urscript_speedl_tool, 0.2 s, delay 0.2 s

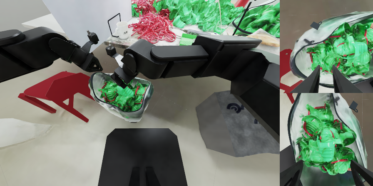R -69 287 249, -38 89 25, 56 1 83, 83. L -200 272 301, 27 89 37, 80 0 -60, 21. Base. Camera 290, 1 86 51, 100 -1 0

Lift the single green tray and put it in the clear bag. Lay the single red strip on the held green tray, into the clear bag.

halt
